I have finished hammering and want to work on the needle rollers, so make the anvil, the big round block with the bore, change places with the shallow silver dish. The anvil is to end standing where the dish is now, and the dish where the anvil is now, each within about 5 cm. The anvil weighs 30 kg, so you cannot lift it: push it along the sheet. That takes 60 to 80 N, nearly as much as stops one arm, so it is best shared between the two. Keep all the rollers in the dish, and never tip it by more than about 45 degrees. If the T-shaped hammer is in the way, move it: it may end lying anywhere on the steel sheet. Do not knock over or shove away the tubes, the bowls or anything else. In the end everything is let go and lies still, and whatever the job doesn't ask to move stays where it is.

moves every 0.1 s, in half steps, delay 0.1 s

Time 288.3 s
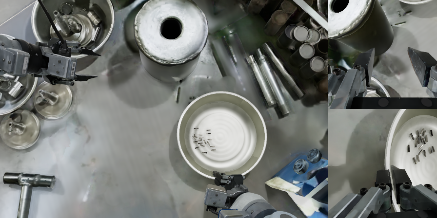C581 R531780255470585543515459590005e616664181 L464732312568573509479531407045e389659220

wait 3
R478496498500498500497
R454494495500494500497
R406490492500488502497
R381488489498486502497
R361486499500484504497
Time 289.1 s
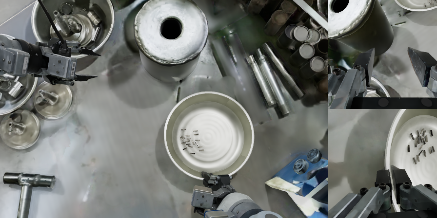C581 R521779254469585542510459591005e611669182 L464732312568573509479531407045e389659220

R356490510502482502497e419568521
R360500527500482500497e406572530
R365508535498484502497
R391516542500486500497
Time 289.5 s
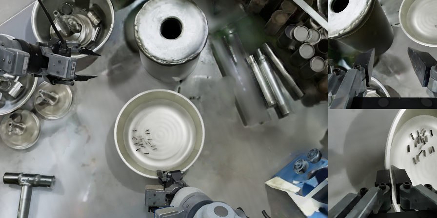C581 R492778257463585537500460592005e596681188 L464732312568573509479531407045e389659220

R409522536502486498497
R452536517500492498497e441526504
R481546504e456518479
R504546496
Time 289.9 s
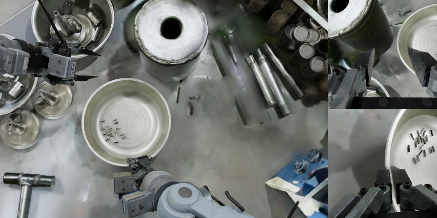C581 R477780263459584536493458591005e583689195 L464732312568573509479531407045e389659220

R506534497
R500516500500500500533
R498508498500500500533
R498506498500500500526e490502485
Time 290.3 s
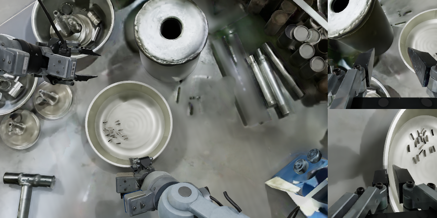C581 R478787263460585535493459591019e580690192 L464732312568573509479531407045e389659220

R498504496498500500509e490502485
R501506490
R501506494
R501504494
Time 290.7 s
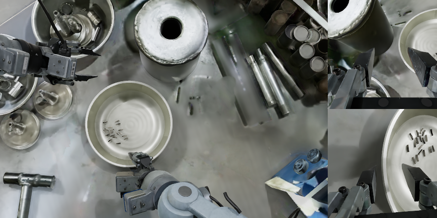C581 R478787264460585535494459591036e579690191 L464732312568573509479531407045e389659220

R501504494
R498502496
R498502496
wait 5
R509484493
R515468488
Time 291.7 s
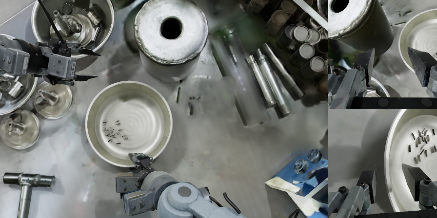C581 R478787263460585535494460591036e579690191 L464732312568573509479531407045e389659220

R527438479
R533414472e547474453
R533402472502500502507e545472443
R529400475502502504507
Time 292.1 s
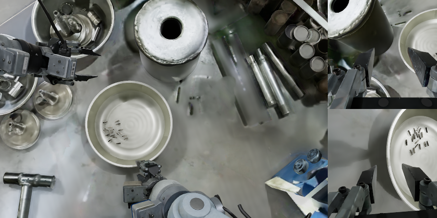C581 R484775257461586534492460591037e587686185 L464732312568573509479531407045e389659220

R522422486502500502508
R513442491
R506470499e494496465
R504488502e486500466
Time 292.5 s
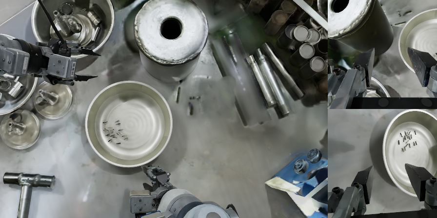C581 R488762253460585534492460591045e593682180 L464732312568573509479531407045e389659220

hold
R502496504
R500496504
R500496504
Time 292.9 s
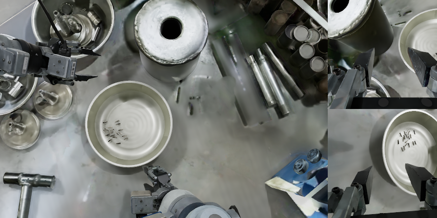C581 R488762253460585534493460591045e592682176 L464732312568573509479531407045e389659220

R500498504
R500498502
hold
hold
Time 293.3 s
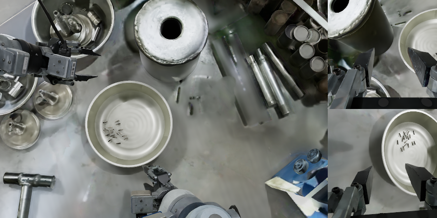C581 R488762253460585535493460591045e592682176 L464732312568573509479531407045e389659220

hold
hold
hold
hold
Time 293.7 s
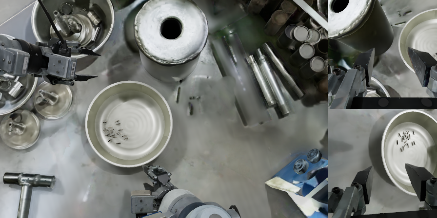C581 R488761253460585535493460591045e592682176 L464732312568573509479531407045e389659220

hold
hold
hold
hold
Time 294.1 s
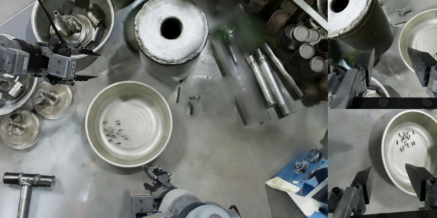C581 R488761253460585535493460591045e592682176 L464732312568573509479531407045e389659220

done
